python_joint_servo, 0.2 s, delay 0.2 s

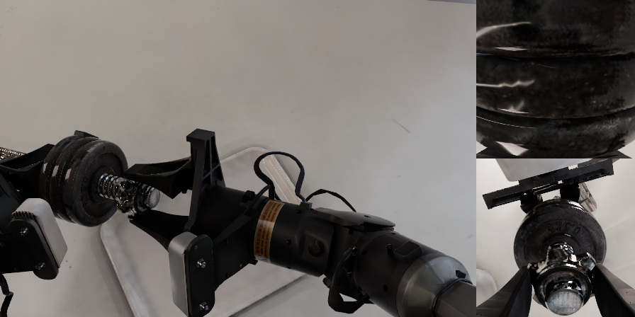R joints 31 107 -55 -53 -47 -26, 296 102 175, 25 94 -24, 57 6 82, 45. L joints -5 85 -14 23 -51 63, 339 219 140, 89 -32 -32, -38 -13 -92, 23. Camera 92 -18 647, 48 5 -88, 11 -99 0
right.servo_j([0.541, 1.859, -0.956, -0.934, -0.814, -0.450])
right.gripper.move(0.045)
left.servo_j([-0.084, 1.483, -0.252, 0.400, -0.886, 1.094])
left.gripper.move(0.023)

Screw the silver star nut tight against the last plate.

right.servo_j([0.534, 1.878, -0.965, -0.943, -0.845, 0.642])
right.gripper.move(0.034)
left.servo_j([-0.082, 1.464, -0.258, 0.402, -0.984, 1.060])
left.gripper.move(0.000)
